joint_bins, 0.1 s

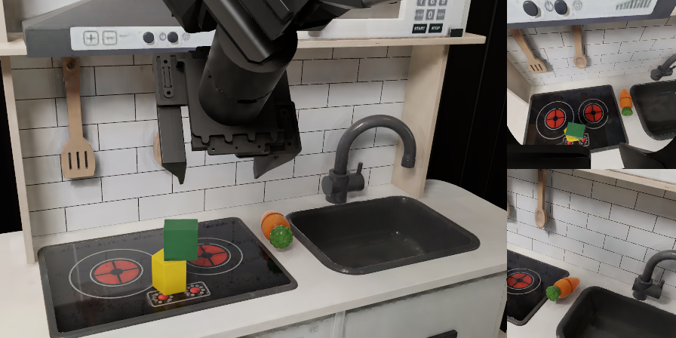R joints 35 86 67 -28 34 30, 354 157 153, 78 -13 -61, -15 -99 2, 74. Camera -121 339 358, 85 -39 -37, -40 -92 4

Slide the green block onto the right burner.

132 134 130 129 135 135 235
